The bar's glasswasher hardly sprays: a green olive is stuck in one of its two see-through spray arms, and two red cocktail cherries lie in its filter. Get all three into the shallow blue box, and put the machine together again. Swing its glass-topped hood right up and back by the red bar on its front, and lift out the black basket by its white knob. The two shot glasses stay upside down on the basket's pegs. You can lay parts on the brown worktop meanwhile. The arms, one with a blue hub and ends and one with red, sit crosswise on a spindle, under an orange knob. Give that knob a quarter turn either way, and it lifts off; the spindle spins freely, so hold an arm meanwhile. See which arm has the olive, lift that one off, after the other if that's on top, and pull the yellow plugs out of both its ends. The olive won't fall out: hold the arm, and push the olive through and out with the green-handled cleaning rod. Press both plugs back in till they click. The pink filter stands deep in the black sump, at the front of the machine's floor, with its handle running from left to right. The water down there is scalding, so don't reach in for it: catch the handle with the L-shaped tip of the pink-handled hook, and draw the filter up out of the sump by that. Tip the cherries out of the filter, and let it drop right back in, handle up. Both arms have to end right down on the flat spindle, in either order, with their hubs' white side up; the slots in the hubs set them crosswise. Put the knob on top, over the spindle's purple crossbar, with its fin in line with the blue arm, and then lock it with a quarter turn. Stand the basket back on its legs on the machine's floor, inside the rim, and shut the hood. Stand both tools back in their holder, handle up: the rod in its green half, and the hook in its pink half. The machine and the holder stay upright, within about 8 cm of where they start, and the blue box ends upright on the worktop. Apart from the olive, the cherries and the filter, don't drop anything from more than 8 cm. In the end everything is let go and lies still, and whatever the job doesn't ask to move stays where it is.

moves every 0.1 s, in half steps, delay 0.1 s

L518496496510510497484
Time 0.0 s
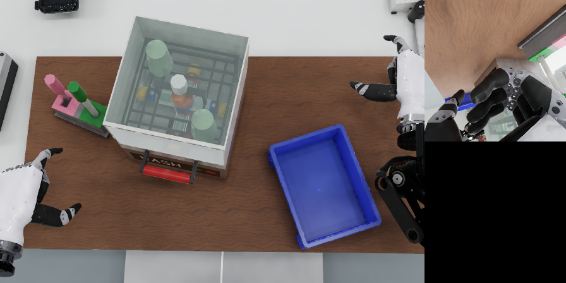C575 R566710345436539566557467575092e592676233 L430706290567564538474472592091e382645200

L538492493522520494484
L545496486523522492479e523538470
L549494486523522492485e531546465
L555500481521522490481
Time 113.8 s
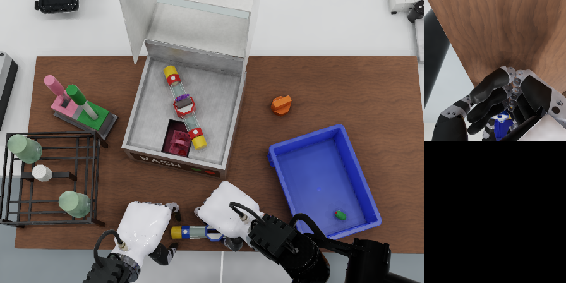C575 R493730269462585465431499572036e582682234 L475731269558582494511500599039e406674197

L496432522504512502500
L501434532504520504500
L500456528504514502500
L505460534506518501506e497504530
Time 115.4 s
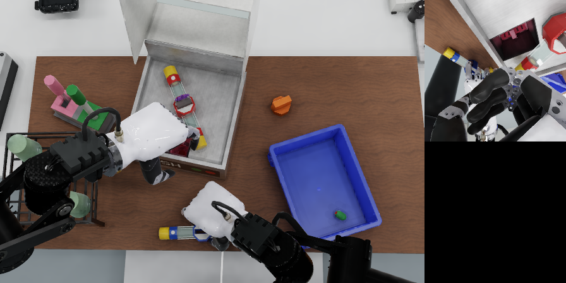C575 R486730269463586463430501571036e575683237 L480696298542586469566495575047e399662239

R464492507502490502490 L502462568508524505506
R467490509500490504490 L502464564508520505505
R475494510500488504490 L500472564509520507505
R477496510502486504490 L504480564509522507505
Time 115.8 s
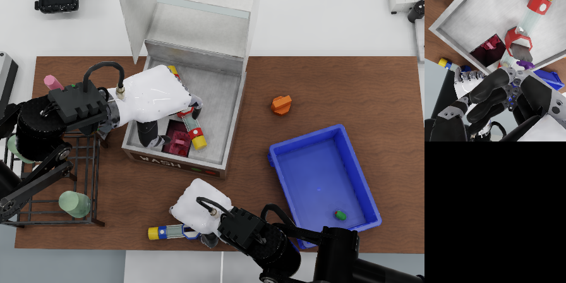C575 R482730270466585461426501567036e572682241 L480690309533589467577495563051e401652252

R483498512502490502490 L503480560509518507500
R487496507502494502490e496484526 L505484536504510504500
R488498503e500484522 L504496528504508504500e514468525
R494500505 L502508524505512506500e516468525
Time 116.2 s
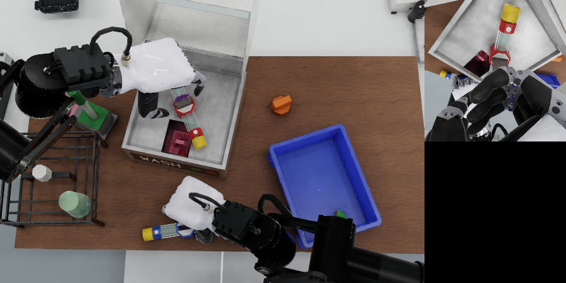C575 R479730271468585459421500562036e571680245 L480689318525591467584497554052e406645260

R496500504 L499500530505510506500
R498502504 L502502524504508504500
R498502504500498502490 L503504516502506504500
L501502510e509478511
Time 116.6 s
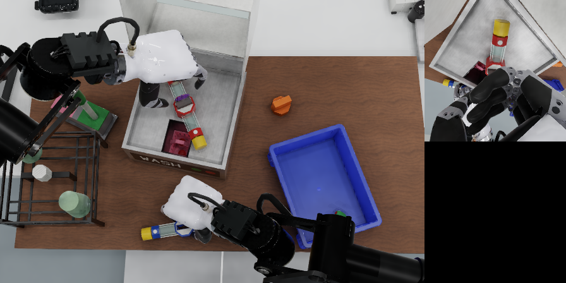C575 R479730271468585459421500561036e571679246 L480690323520592467588498548052e409640264

L503502508502504502500e505478510
L497498512
L499504508502502502500
L499508506
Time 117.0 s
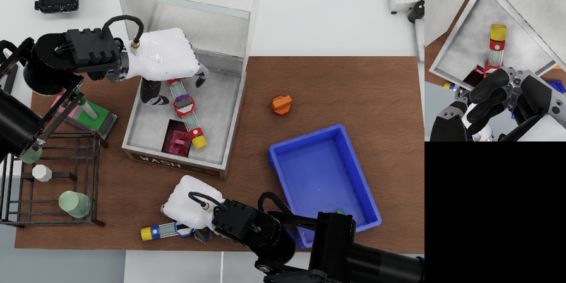C575 R479730271467585458421499561035e571678247 L480692324518593468589499546052e410638265

Re501492510 L502508504500504502500
Re501492510 L500506502e505486506
Le500486504
L499492506
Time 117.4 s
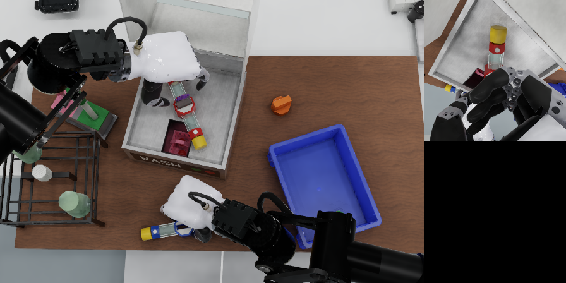C575 R479730271468585459421499561035e571677248 L480694324516593467590500544052e412637266

L498496504
hold
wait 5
L500518498
L502534496
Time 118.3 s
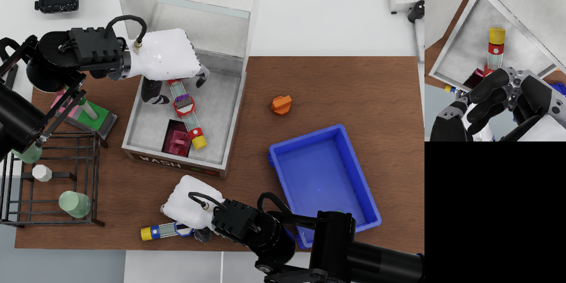C575 R479730271468585459421499561035e571677248 L480693325516593468590500544052e412637266

L501536492
L503530494
L501528494
L501526494e502498502
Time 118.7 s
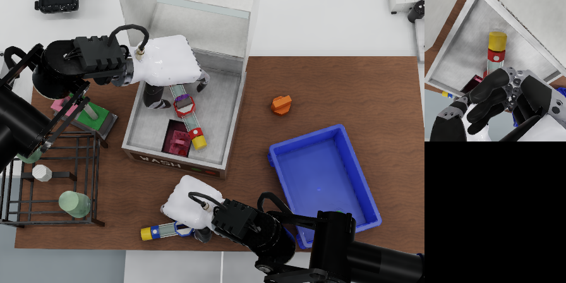C575 R479730271468585459421499561035e571677248 L480699324516593468589500545052e412639266

L501522494e502494502
L502510502
L502506500
L502510498
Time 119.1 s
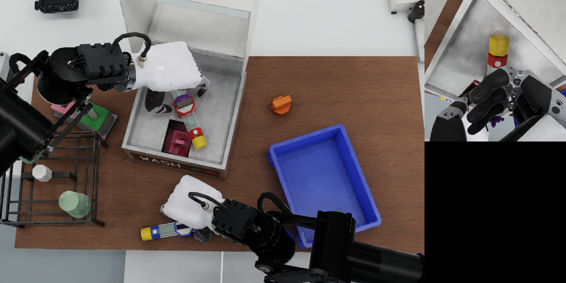C575 R479730271468585459421499561035e571677248 L480702324516593468589500545052e413639266

L502514496
L501516494
L502514496
L502512496e502492504
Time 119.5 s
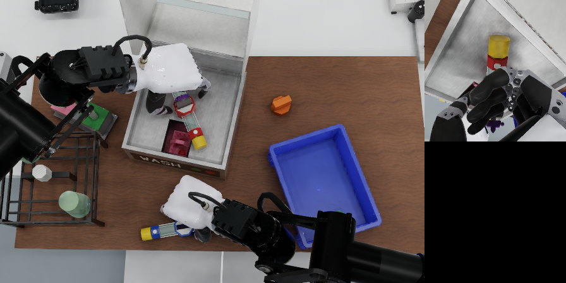C575 R479730271468585459421499561035e571677248 L480704323516593468589500545052e413639266

L502508496500500500460e500490504
L502496504502500500460
L500498502502502500469
L502498502502502500469
